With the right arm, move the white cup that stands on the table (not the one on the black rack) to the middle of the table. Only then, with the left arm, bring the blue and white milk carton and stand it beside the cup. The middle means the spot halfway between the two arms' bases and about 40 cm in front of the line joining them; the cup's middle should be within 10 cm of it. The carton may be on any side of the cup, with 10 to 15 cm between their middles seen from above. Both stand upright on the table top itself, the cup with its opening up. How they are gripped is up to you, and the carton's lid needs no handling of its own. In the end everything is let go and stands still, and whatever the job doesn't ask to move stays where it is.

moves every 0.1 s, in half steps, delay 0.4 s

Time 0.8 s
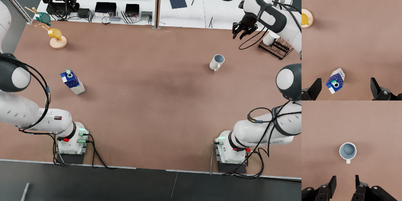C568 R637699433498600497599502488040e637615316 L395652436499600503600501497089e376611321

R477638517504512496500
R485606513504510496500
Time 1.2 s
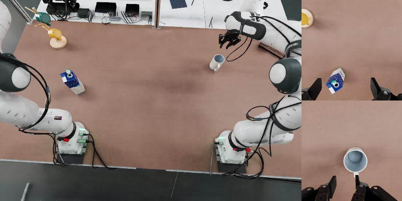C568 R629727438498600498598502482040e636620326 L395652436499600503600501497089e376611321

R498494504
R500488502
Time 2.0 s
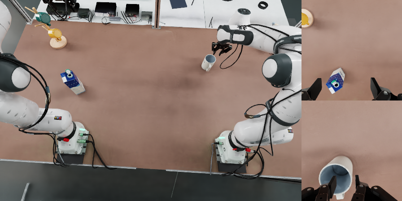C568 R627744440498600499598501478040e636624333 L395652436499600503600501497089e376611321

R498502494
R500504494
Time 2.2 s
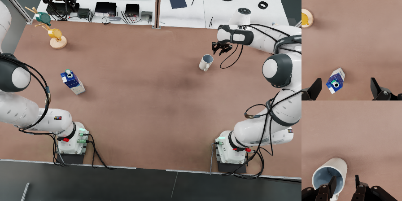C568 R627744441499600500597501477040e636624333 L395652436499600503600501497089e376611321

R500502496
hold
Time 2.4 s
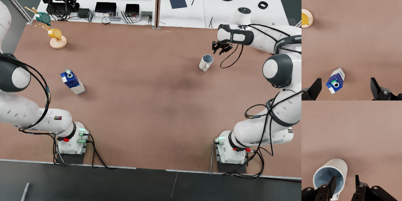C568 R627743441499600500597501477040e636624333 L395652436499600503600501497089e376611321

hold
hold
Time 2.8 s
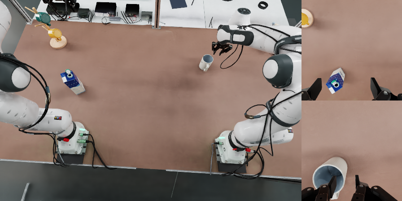C568 R627743440499600500597501477040e636624332 L395652436499600503600501497089e376611321

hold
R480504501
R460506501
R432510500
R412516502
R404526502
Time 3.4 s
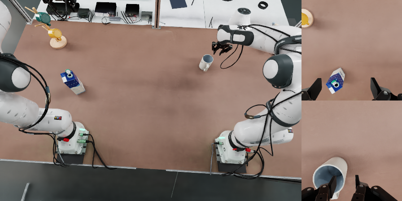C568 R627743440499600500597501477040e635624332 L395652436499600503600501497089e376611321

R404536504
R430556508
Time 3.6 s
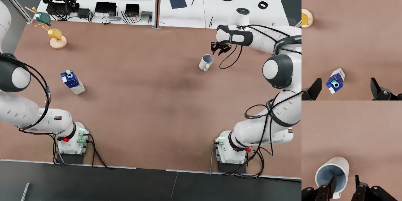C568 R624743440499600500597501477040e635624332 L395652436499600503600501497089e376611321

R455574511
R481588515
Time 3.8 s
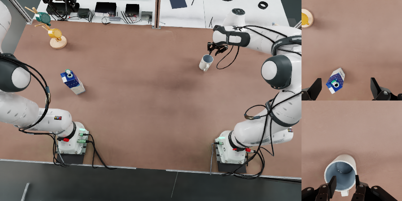C568 R617743439499600501597501477040e633624332 L395652436499600503600501497089e376611321

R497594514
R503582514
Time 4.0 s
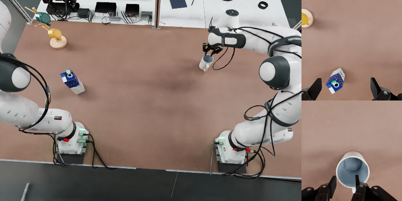C568 R609744438499600501597501477040e631624333 L395652436499600503600501497089e376611321

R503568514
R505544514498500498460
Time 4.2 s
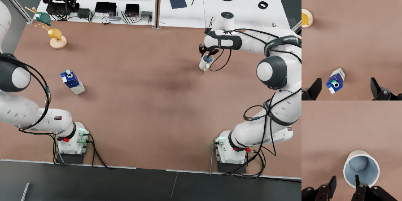C568 R605749438499600501597501477040e630626334 L395652436499600503600501497089e376611321

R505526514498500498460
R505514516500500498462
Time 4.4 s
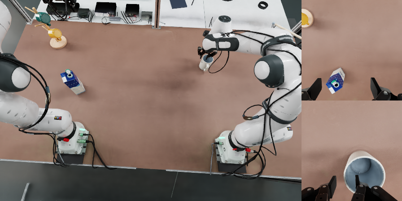C568 R605753438499600501597501477040e629627337 L395652436499600503600501497089e376611321

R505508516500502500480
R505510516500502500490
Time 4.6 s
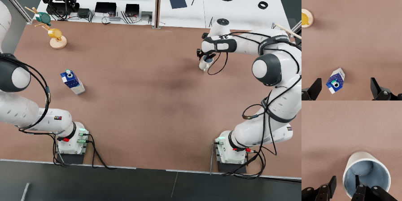C568 R604759438499600500597501478039e629629339 L395652436499600503600501497089e376611321

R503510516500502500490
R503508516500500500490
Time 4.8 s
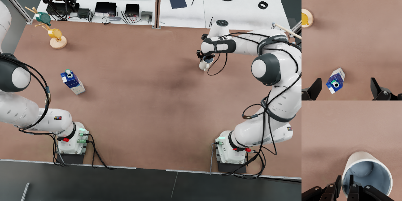C568 R605761438499600500598501478015e629630340 L395652436499600503600501497089e376611321

R503508514
R501486508
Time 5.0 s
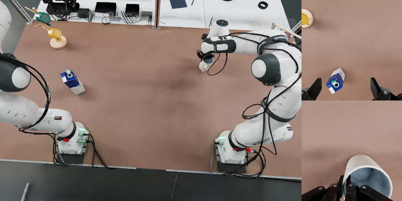C568 R605761438499600500598501478010e629630340 L395652436499600503600501497089e376611321

R500464504
R500438498
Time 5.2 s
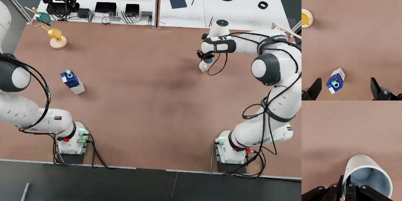C568 R605761438500600500597501477010e629630340 L395652436499600503600501497089e376611321

R500416494
R499424488
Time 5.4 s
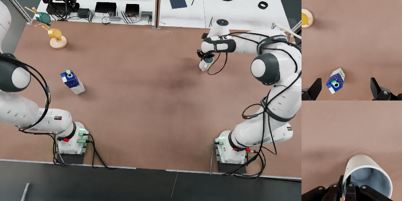C568 R605761440499600501597501477010e629631341 L395652436499600503600501497089e376611321

R499440482
R498460476
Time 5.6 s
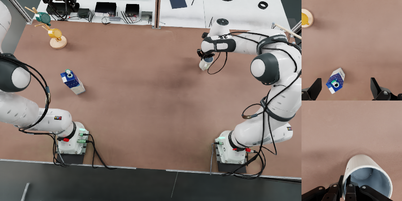C568 R605760441499600501597501477010e629631341 L395652436499600503600501497089e376611321

R498476476
R497484478
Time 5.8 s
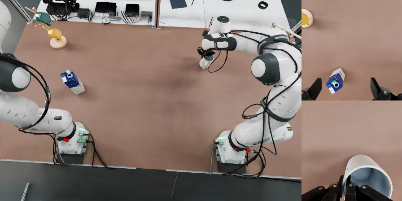C568 R605756442500600501597501477010e629630340 L395652436499600503600501497089e376611321

R497490482
R497494486
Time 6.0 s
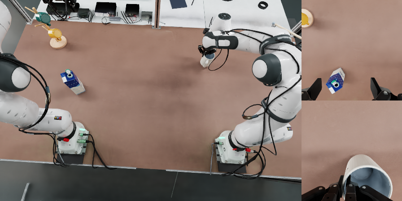C568 R606752443500600502597500477010e629629339 L395652436499600503600501497089e376611321

R497498490
R498500496
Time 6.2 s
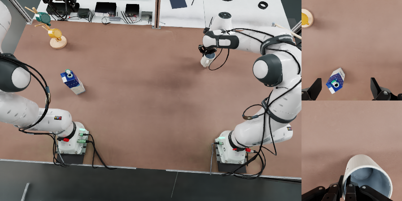C568 R606751442500600501597500477010e629628338 L395652436499600503600501497089e376611321

hold
hold
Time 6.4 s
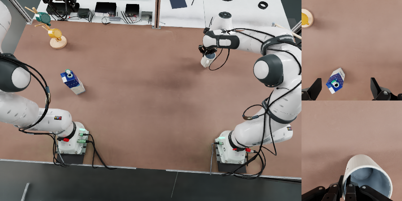C568 R605750441500600500597500477010e629628337 L395652436499600503600501497089e376611321

R500500504
R500500504
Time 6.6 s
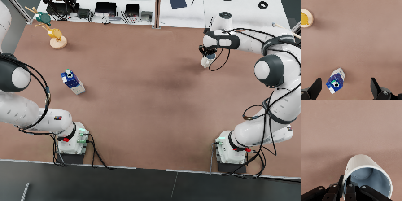C568 R605750439500600500597500477010e629627336 L395652436499600503600501497089e376611321

R500500504
R500500504
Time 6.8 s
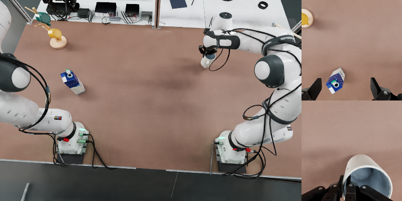C568 R605750439500600500597500478010e629627336 L395652436499600503600501497089e376611321

R500500504
R500500504
R500500504
R480500495
R457500487
R414500467
R377500450
R345500434
R333498424502506498490
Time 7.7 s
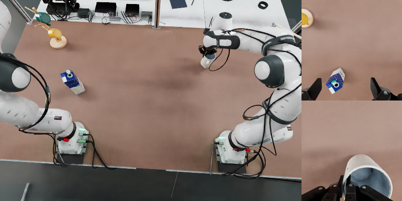C568 R604750439500600500598500478010e629627336 L395652436499600503600501497089e376611321

R333496422502506496490
R339496426502506496490
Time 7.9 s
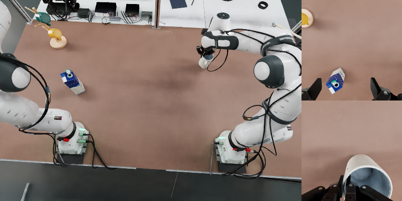C568 R599750437499600500598501479010e628627336 L395652436499600503600501497089e376611321

R345498430502504496490
R349500433504504494490
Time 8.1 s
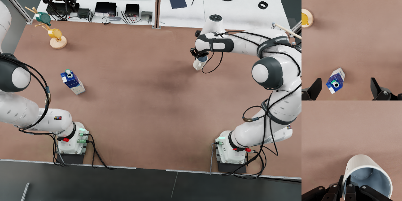C568 R586750433498600499598502480010e625626335 L395652436499600503600501497089e376611321

R350500437504504494490
R346502442504504494490
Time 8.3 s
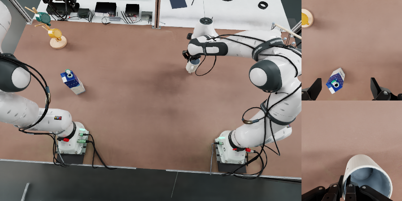C568 R572749426498600499598502479010e621626333 L395652436499600503600501497089e376611321

R340506446504504494490
R338512448502504494490
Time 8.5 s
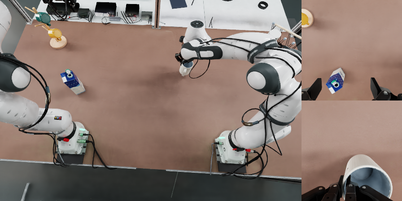C568 R559749420497600498598502479010e617626331 L395652436499600503600501497089e376611321

R337524452501506492490
R337532454501506492490
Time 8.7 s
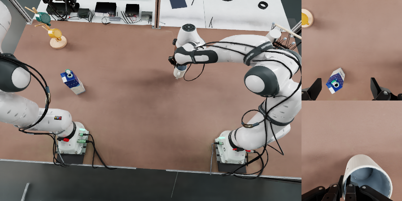C568 R550748415497600499598503479010e614626330 L395652436499600503600501497089e376611321

R355550463501506492490
R374564472502504494490
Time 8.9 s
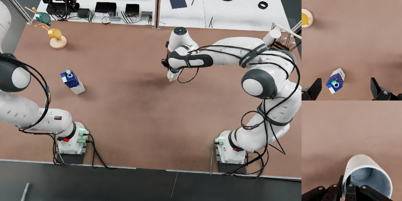C568 R535747408497600499598503479010e609627329 L395652436499600503600501497089e376611321

R417574491502504494490
R452576507502504494490
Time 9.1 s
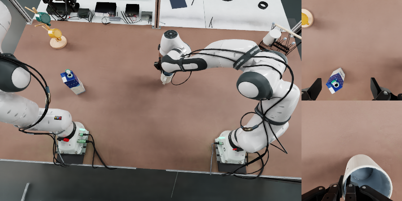C568 R522747402497600499598503479010e604629329 L395652436499600503600501497089e376611321

R481566519504506494490
R492554525504506494490
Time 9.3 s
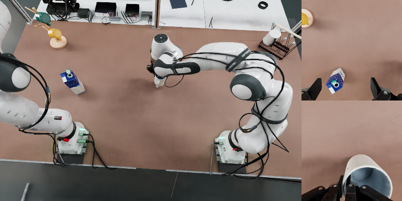C568 R511749397497600499598503479010e599633330 L395652436499600503600501497089e376611321

R495536522506506496490
R495522520506506496490
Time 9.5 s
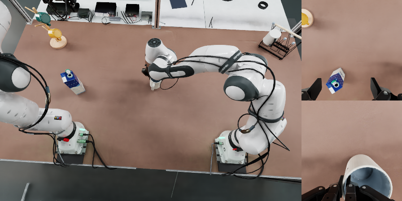C568 R504754394497600498598502480010e595637331 L395652436499600503600501497089e376611321

R495514518508504495490
R495512518508504495490
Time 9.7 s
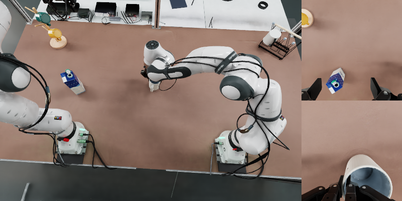C568 R503758394498600497598501480010e593640333 L395652436499600503600501497089e376611321

R497514518508504495490
R497514516506506496490
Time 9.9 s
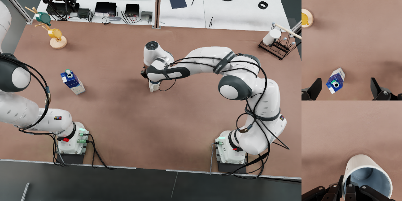C568 R503760394498600497598501479010e593641334 L395652436499600503600501497089e376611321

R495514512504504496490
R495512508
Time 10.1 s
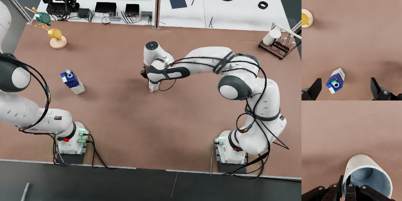C568 R503760395498600497598501479010e593641334 L395652436499600503600501497089e376611321

R496508506
R500508502
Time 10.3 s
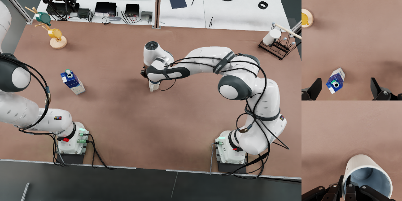C568 R503760396499600498598501479010e592642334 L395652436499600503600501497089e376611321

R504508500
R504508498
